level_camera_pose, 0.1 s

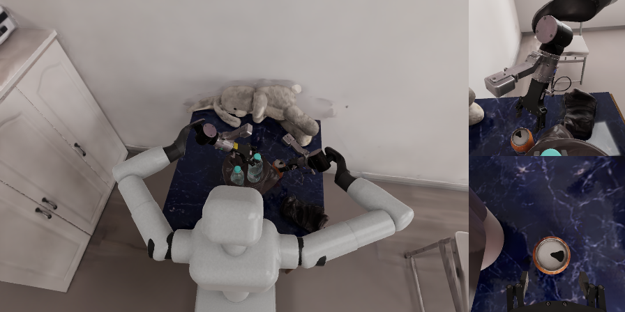R 242 1107 651, -35 83 42, 77 0 64, 70. L 87 959 603, 83 56 -7, -11 5 -99, 30. Camera 1263, -1 84 54, 100 1 0
R560777413465583542577500564070 L522740401583556493489505401030

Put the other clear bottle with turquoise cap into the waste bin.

R560777413464583542577500564071 L519755398584555495494500400000
